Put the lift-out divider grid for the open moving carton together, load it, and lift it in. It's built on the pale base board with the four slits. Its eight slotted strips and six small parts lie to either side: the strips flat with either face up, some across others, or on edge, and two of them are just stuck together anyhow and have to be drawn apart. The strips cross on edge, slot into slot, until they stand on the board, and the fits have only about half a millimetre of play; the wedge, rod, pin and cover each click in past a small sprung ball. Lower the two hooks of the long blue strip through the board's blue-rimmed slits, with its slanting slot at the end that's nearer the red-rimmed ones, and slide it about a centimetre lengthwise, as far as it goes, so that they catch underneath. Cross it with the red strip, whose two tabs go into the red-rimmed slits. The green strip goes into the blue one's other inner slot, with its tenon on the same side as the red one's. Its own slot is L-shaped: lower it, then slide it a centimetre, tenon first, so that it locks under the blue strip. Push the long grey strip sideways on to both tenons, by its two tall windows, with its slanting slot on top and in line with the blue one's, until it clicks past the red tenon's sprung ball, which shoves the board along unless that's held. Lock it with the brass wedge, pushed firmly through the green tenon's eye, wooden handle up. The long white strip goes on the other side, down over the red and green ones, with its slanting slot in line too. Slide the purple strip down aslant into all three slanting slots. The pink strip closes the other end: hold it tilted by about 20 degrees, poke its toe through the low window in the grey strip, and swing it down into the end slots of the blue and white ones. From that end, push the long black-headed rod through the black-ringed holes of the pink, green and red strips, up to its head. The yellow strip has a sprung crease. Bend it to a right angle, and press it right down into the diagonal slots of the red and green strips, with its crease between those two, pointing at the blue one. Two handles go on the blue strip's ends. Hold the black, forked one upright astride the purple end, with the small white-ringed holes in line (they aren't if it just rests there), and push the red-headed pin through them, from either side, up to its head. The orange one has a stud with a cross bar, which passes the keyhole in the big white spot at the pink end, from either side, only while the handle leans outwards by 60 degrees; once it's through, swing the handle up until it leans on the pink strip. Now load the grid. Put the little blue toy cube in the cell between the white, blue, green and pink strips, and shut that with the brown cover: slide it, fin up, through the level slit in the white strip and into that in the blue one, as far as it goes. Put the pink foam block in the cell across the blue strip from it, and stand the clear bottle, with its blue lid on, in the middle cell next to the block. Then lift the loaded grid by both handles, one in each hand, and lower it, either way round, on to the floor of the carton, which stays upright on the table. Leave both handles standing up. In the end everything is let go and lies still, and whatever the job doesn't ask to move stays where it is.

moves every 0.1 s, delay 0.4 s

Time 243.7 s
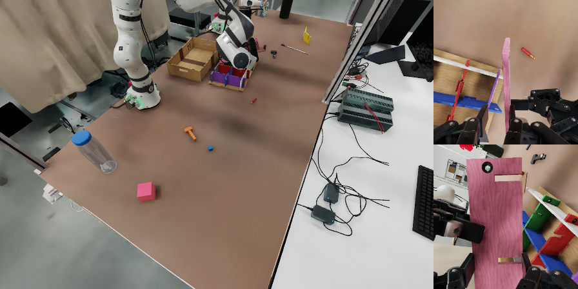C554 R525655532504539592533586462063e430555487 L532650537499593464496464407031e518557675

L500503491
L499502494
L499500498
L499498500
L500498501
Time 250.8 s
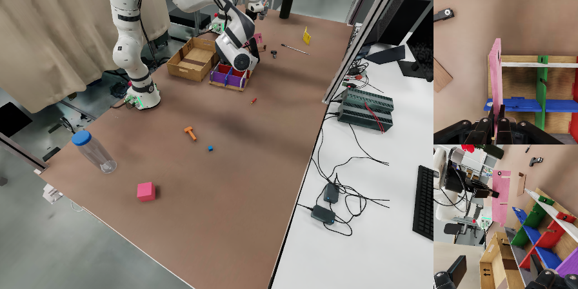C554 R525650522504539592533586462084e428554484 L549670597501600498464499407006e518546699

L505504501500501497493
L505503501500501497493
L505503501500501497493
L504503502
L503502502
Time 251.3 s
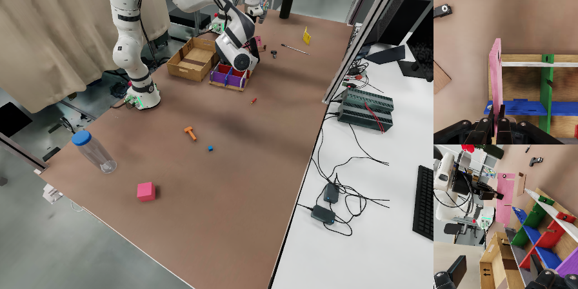C554 R525651522504539592533586462084e428554484 L549674598501600499464499407006e519546697

L502502501
hold
hold
hold
hold
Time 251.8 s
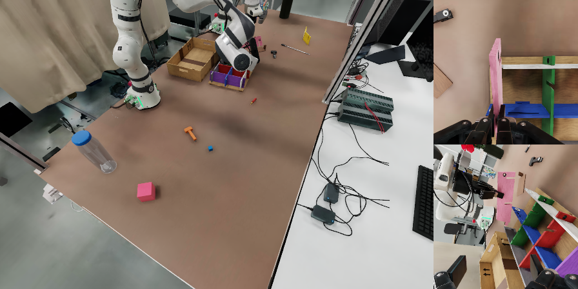C554 R525651522504539592533586462084e428554484 L550675598503600499462500407006e519546697

hold
L496501501
L493502502
L491504503
L489505504
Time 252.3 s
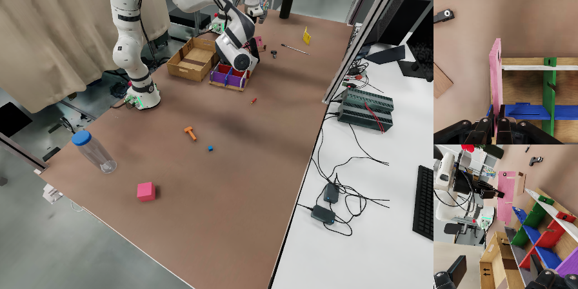C554 R525651522504539592533586462084e428554484 L550675598504600499463500407006e519546697

L490507503
L493509502
L495506501
L496504500
L496502499
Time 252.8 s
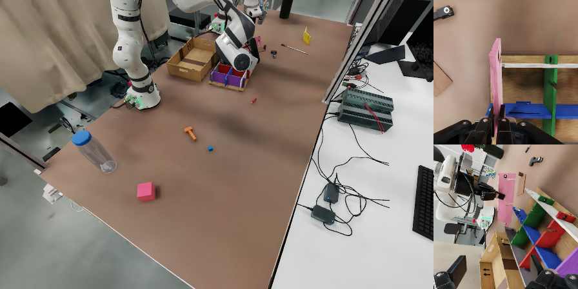C554 R525651522504539592533586462084e428554484 L549676599504600499463500407006e519546697

L496500499
L496500499
L497500499
L498500500
hold
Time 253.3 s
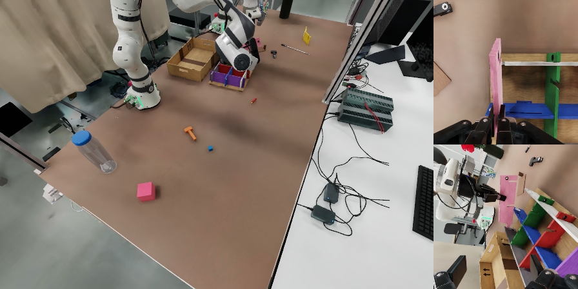C554 R525651522504539592533586462084e428554484 L548678599504600499463500407006e519547697

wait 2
L500501500
L500502500
L500504500
L500506500
L500508500
L500511500
L500508500
L501506500
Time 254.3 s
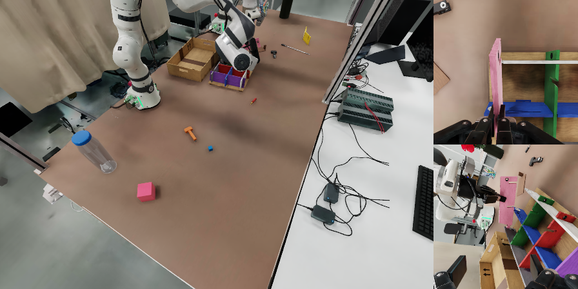C554 R525651522504539592533586462084e428554484 L547679599504600499463500407006e519547696

L501503499
hold
hold
hold
L501504499
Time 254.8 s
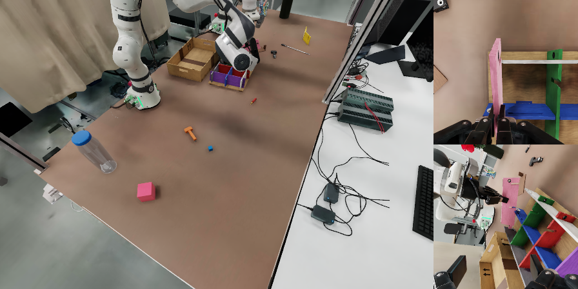C554 R525651522504539592533586462084e428554484 L547681599504600499463500407006e519547695

L501508499
L501512499
L501514500
L501513500
L500510500
L500506500
L500502500
hold
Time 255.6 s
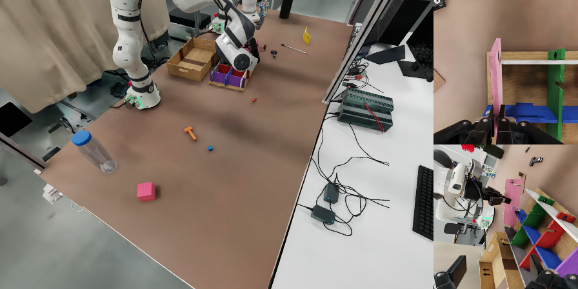C554 R525651522504539592533586462084e428554484 L547685599504600499463500407006e519548693

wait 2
L499500501
L497500501
L496500502
L495500503
L493500504
L491500504
L488500506
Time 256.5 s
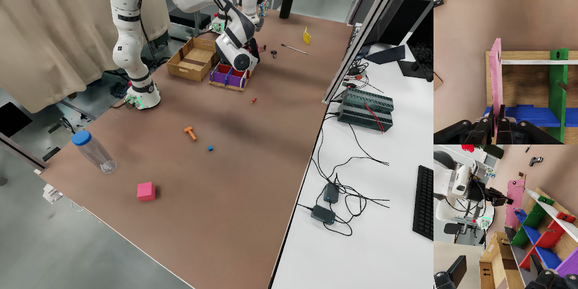C554 R525651522504539592533586462084e428554484 L547687599504600499463500407006e520549691

L486500507
L487500507
L488501506
L489501506
L491501505
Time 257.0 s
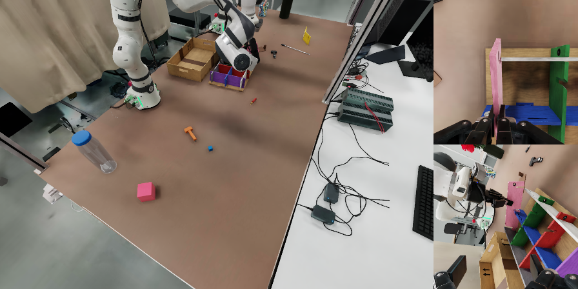C554 R525651522504539592533586462084e428554484 L546687600504600499463500407006e519549691

L493500505
L493500504
L495500504
L497499503
L500498502
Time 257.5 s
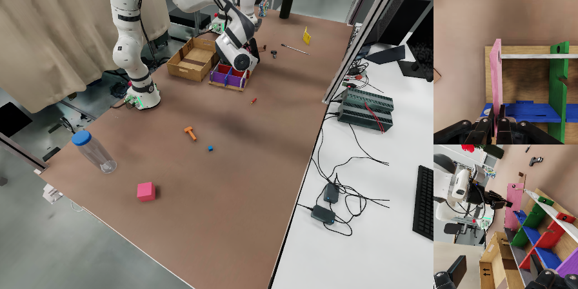C554 R525651522504539592533586462084e428554484 L544687600504600498464500407006e519548692

L502498501
L503498500
L503499500
L503499500
L503499500
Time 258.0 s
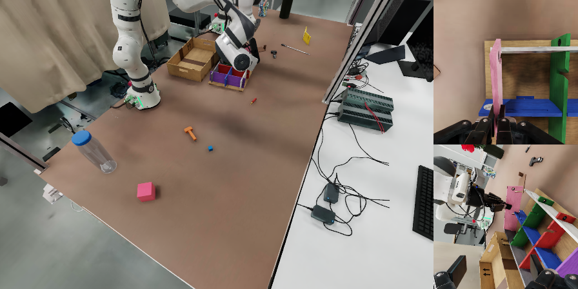C554 R525651522504539592533586462084e428554484 L542688601503600499463500407006e519548692

L503499500
L503499500
L502499500
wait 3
L501503499501500502493
L502506499502500505493
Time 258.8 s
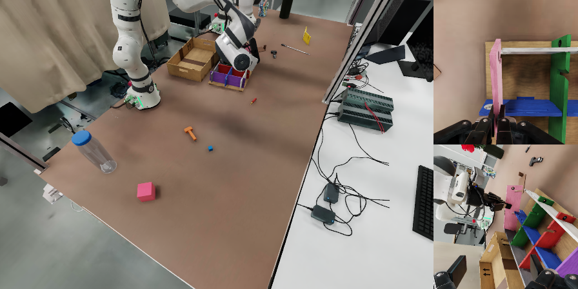C554 R525651522504539592533586462084e428554484 L542687601504600498464500407006e519548693

L503509498503500507493
L504512497505500509493
L504515497506500511493
L504517496506500511493
L503515497505500509493
L501513497504500507493
L498510497503500505493
L498508498503500504493
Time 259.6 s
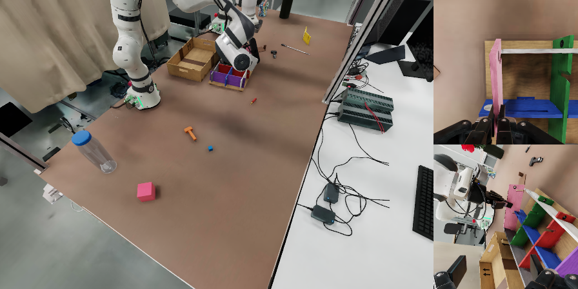C554 R525651522504539592533586462084e428554484 L544689601497600500464499407006e520549691

L497508498502500504493
L497508498502500504493
L497507498502500503493
L497506498
L497503498
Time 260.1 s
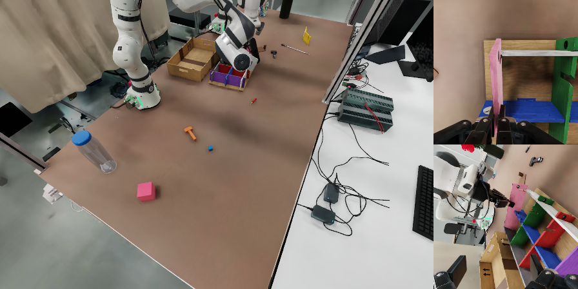C554 R525651522504539592533586462084e428554484 L545690601493600503464500407006e521550688

L497501498
L497500498
L498500499
L498500499
hold
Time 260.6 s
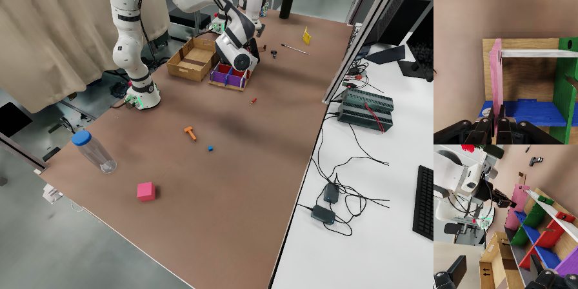C554 R525651522504539592533586462084e428554484 L545692601490599505464501407006e522551686

hold
L501502499500500502493
L503505499502500505493
L504508499503500507493
L505510498504500508493
L505512498504500509493
L505512498504500509493
L504512498505500509493
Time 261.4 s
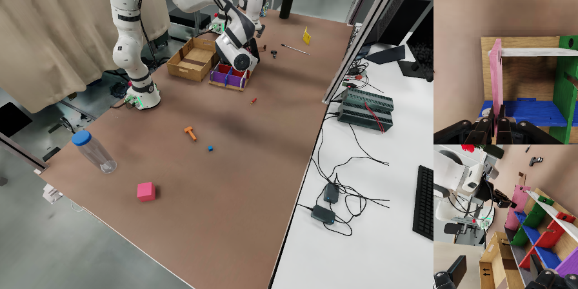C554 R525651522504539592533586462084e428554484 L545693601487599505464500407006e523552684

L504512498505500509493
L504512498505500509493
L504513498505500509493
L503509499503500507493
L502506499502500504493
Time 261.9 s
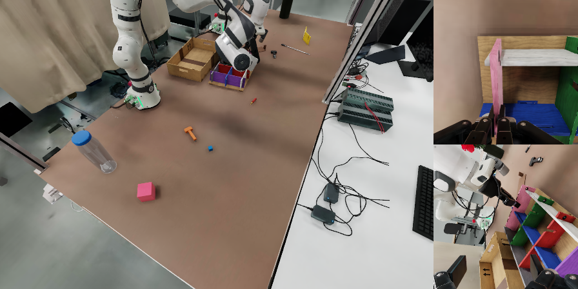C554 R525651522504539592533586462084e428554484 L546697600477597509464500407006e527555680

L501503500
hold
hold
hold
hold
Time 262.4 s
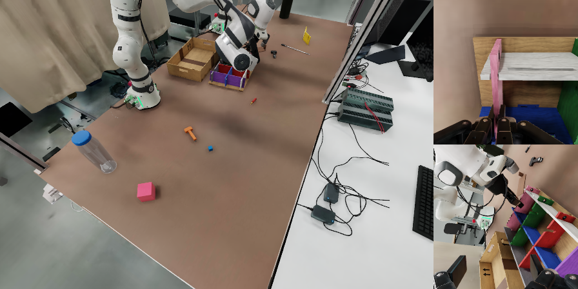C554 R525651522504539592533586462084e428554484 L547700600469594512464500407006e530559675

hold
hold
hold
hold
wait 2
L501501500500500500519
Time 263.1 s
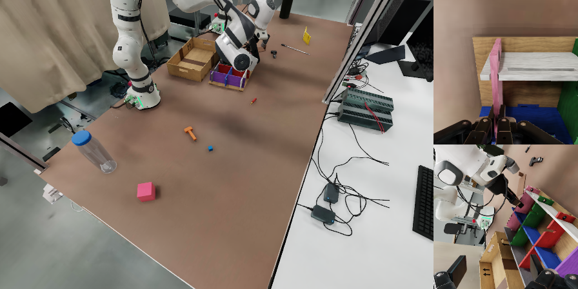C554 R525651522504539592533586462084e428554484 L547700600468594513464500407006e530559675

L501501500500500500519
L501501500500500500519
L502499499500500500510
L502496498
L502495499
L501495500
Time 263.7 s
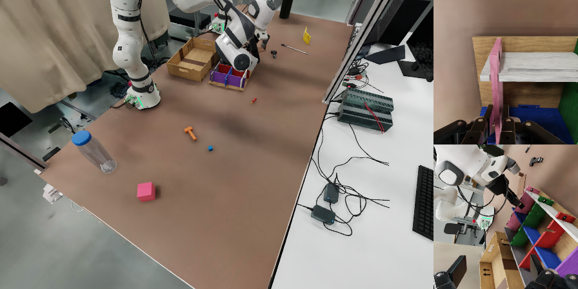C554 R525651522504539592533586462084e428554484 L546701600468594513464501407020e531560675

L500496502
L499496502
L499497503
L499497503
L504481501
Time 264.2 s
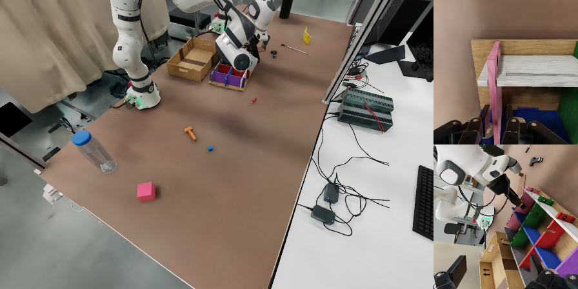C554 R525651522504539592533586462084e428554484 L547701599468594513464501407026e531560674

L510465499
L521446499499502498510
L532433501498503497510
L547432512497505494508
L557436523497506492500
L565448535497507492500
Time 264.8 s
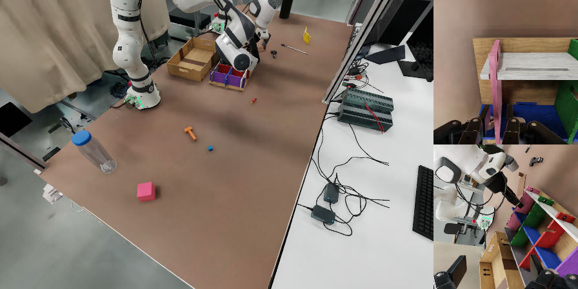C554 R525651522504539592533586462084e428554484 L548694598467594512464500407028e530558678

L569457543497507492500
L570470549497507492500
L570478554498507492500
L568487558498507492500
L567493559498508493500
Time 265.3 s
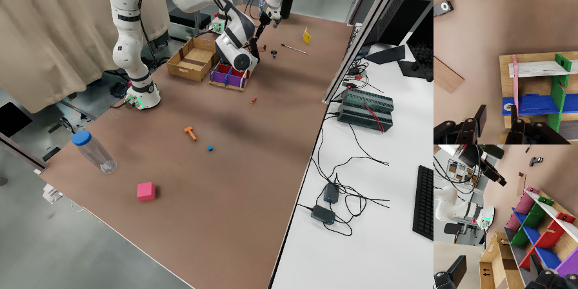C554 R525651522504539592533586462084e428554484 L566671603473596509459497409036e529551689

L566500560498508493500
L566506559498507492500
L566515558497507491500
L564521558497508490500
L561532557497508490500
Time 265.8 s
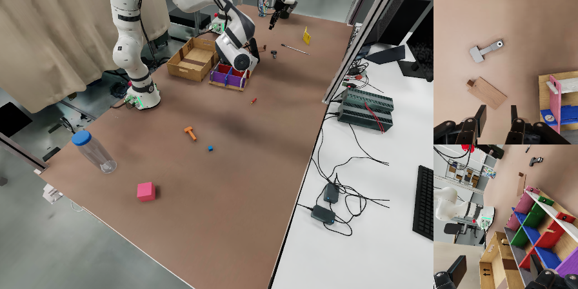C554 R525651522504539592533586462084e428554484 L592662623481598506451496413036e530548699

L558540555497509490500
L550555548498509490500
L544568542498509489500
L530576527499507492500
L519580514500504495500
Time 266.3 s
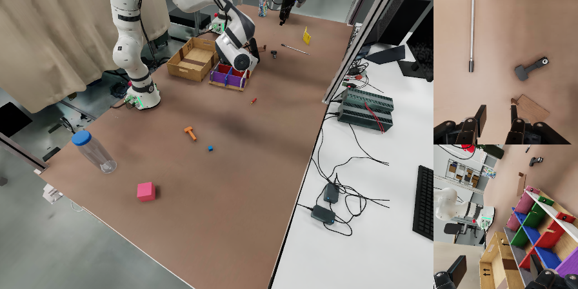C554 R525651522504539592533586462084e428554484 L616667646490599502444496417036e534547704

L511558504500502497500
L508535498
L507516495
L508504495
L508500495
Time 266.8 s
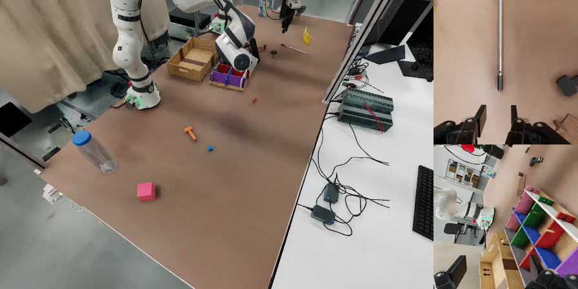C554 R525651522504539592533586462084e428554484 L628692661498600500437499422036e542552699

L507501496
L505502497
L503503498
L502503499
L501503499
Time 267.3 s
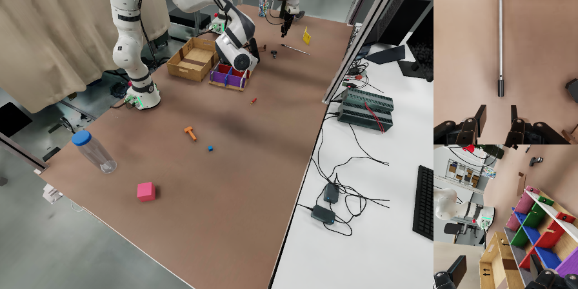C554 R525651522504539592533586462084e428554484 L629695660499600500437500422036e545554696

L501503499
L501502500
hold
hold
hold
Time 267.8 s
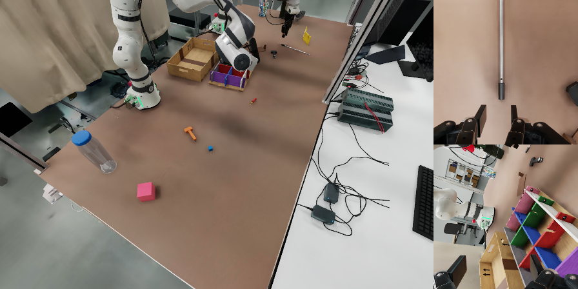C554 R525651522504539592533586462084e428554484 L630696660500600500437500423036e546554696

hold
L500516500
L500533501
L499542501
L499545502
L499537501
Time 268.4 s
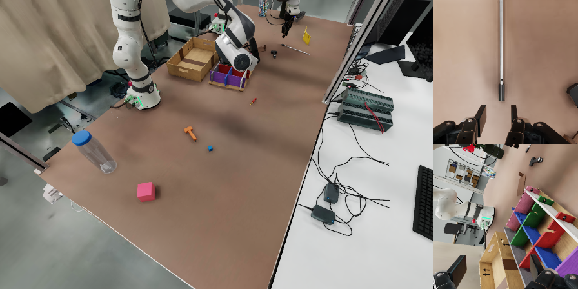C554 R525651522504539592533586462084e428554484 L630696659500600500437500423036e547555695

L501527500
L502517498
L503511498
L502505498
L502502499
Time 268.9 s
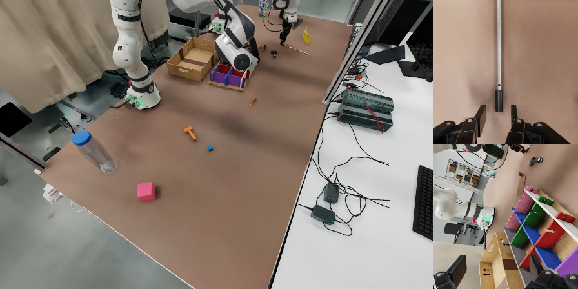C554 R525651522504539592533586462084e428554484 L629710660500600500437500422036e552560690

hold
hold
hold
hold
hold
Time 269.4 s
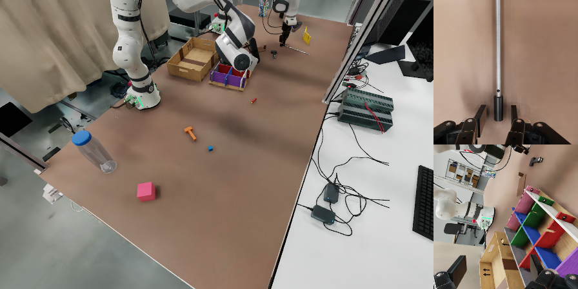C554 R525651522504539592533586462084e428554484 L630714660500600500437500422036e555563688

R518500496494501498476 L499500500500500500464
R537501491487502495476 L499500500500500500464
R555501487483502494478 L500490500500500500466
R564501485482501495488 L500479500500500500476
R565504485480500496500 L495471500500507500486
R565507484478499496500 L490464502501514501489
R546509488483499498500 L480463504502523501489
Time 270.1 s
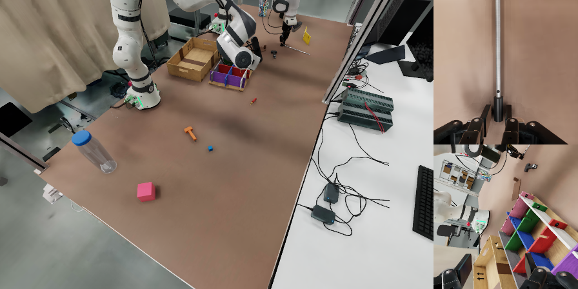C554 R533650520509546588536581454063e430555485 L630714659500600500437500423014e554562689

R527508493489499500500 L471464506502528502489
R512507495493499502500 L460467507502530502490
R504506494495499502500 L453470507502532502490
R501504494496499502500 L448472507502532502490
R500502495496499502500 L446473507502533501490
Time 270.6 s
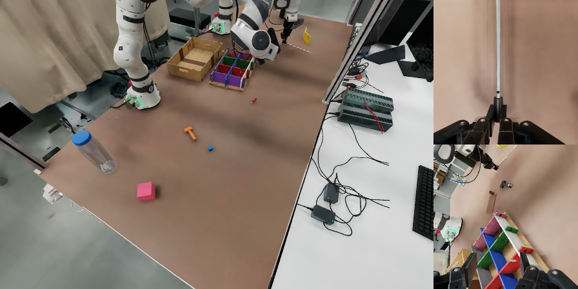C554 R553650516514561578541568440060e436560487 L630705657502600499424501435011e551558692

R500501497497500502500 L445476506502533501490
L444478506502533501490
L445482504502532501490
L447485503502532501490
L450489503502533500490
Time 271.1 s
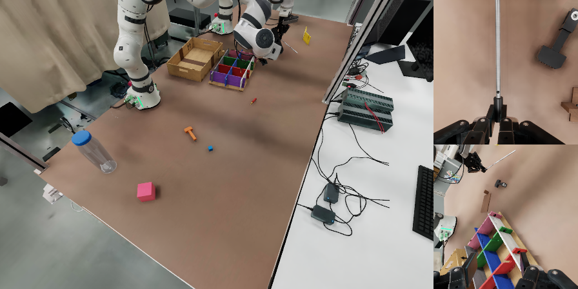C554 R554651515513563576541567438060e438561487 L618698656501600499406500467011e543552698

L453493503502533500490
L457499504502531500490
L461504505501530499490
L469509504501521499490
L476513503501512499490
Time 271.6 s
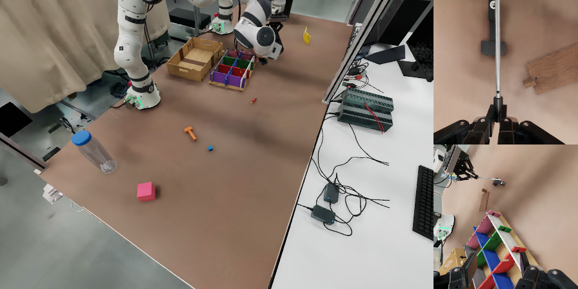C554 R554652515513564575540566437060e438561488 L601694654500600499401500511011e533547704

L483515500501506499490
L488517497501503499490
L491514498
L493510499
L494506500
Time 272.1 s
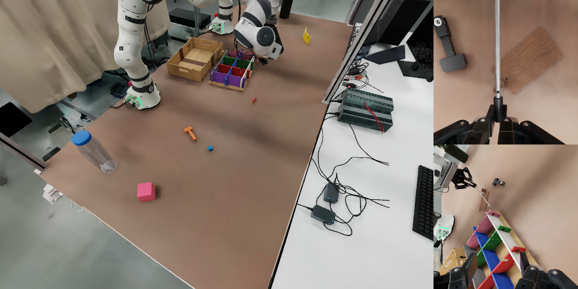C554 R554652515513564575540566437060e438561488 L592697653499600499406500534011e530546705

L495502500
L496501500
L496500500
L497500502
L499500503
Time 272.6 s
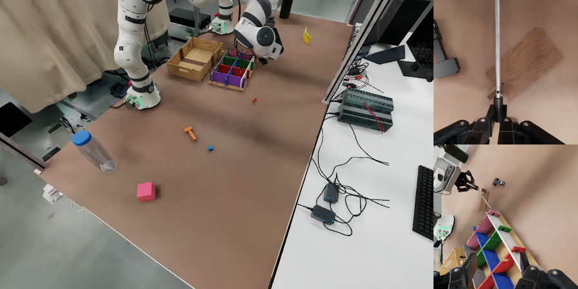C554 R554652515513564575540566437060e438561488 L590701653500600499407500536011e532547702

L500500504
L501500503
L501499502
hold
hold
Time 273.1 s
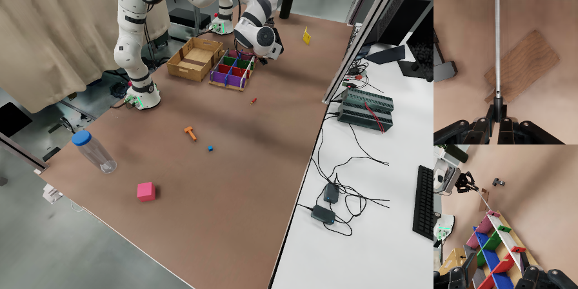C554 R554652515513564575540566437060e438561488 L589701652500600500407500537011e532547702

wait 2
L499499498
L498500497499501500490
L497500496
L497500495
L497500496
L498500497
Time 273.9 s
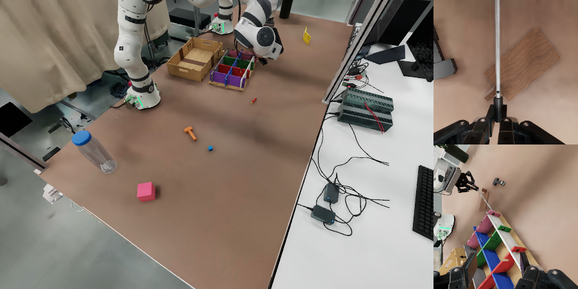C554 R554652515512564576540566437060e438561488 L589701653500600500407500536011e532547702

L499500498
L499500498
L499500498
L499500498
L499500498
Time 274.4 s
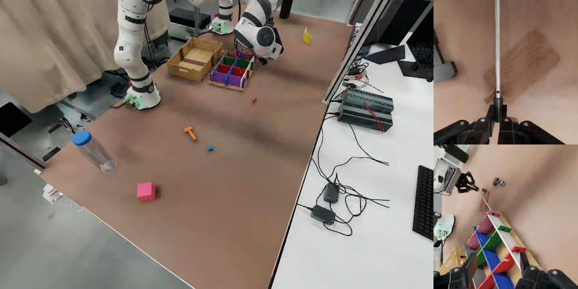C554 R554652515512564576540566437060e438561488 L588701652500600500407500537011e532547702

L499500498
hold
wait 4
L501500499
L500500497
L499500495
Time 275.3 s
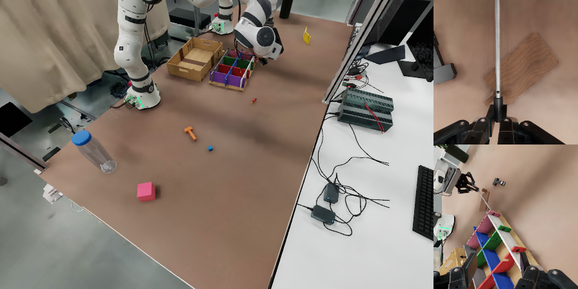C554 R554651515512564576540566437060e438561488 L588701651500600499407500537011e532547702

L498500492
L496500487
L495500483
L492500478
L490501473
L489501471
L488502470
L488503471
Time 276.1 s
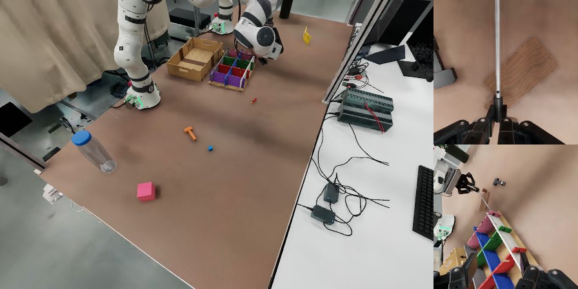C554 R554651515512564576540566437060e438561488 L587701649500600499407501537011e531547701

L488503472
L488504472
L487503473503499501490
L487503473503499501490
L487503473503499501490
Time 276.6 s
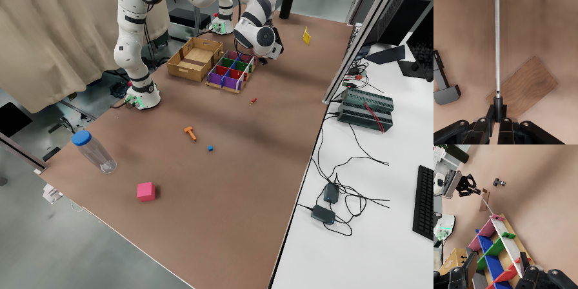C554 R554651515513564576540567437060e438561488 L585700641501600497407502537011e531548699

L487503474503500501490
L488503474503500501490
L491503481503500501490
L493503487503500501490
L495503493503500501490
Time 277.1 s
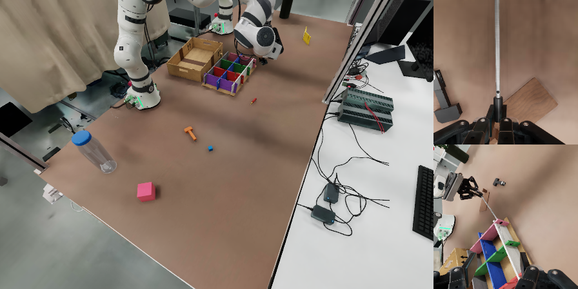C554 R554651515513564576540567437060e438561488 L581700633501600497407502536011e531549696

L496503495504500501490
L496503496503500501490
L496503496503500501490
L496503496
L497503497
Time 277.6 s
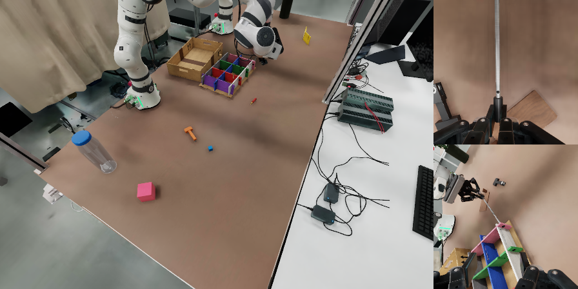C554 R554651515513564576540567437060e438561488 L580700628500600497407502536011e532550694

L498503499
L499502501
L500501502
L501500502
L501500502
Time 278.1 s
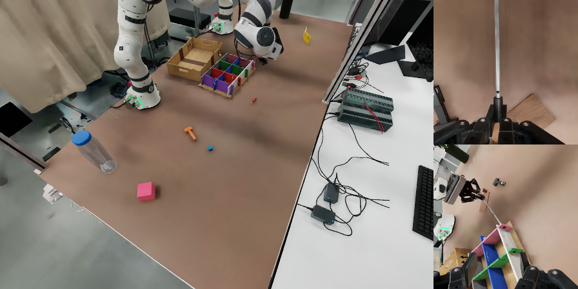C554 R554651515512564576540567437060e438561488 L579701627499600499407500536011e532550693

L501500502
L500500502
L501500502
L501500502
L501500502
L501500502
L503500507
L507500511
L512500510500502499490
L517499508500504499490
L521499502500507499490
L525499497500508500490
L528499493500509500490
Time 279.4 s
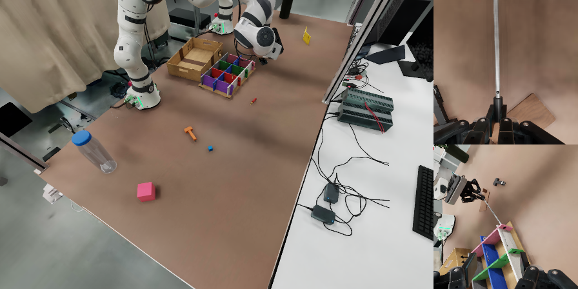C554 R554652515512564576540567437060e438561488 L579701628499600500407499536011e532550692

L530500491500509500490
L531500491500509500490
L530501491500509500490
L524501492500507500490
L517501492499505500490
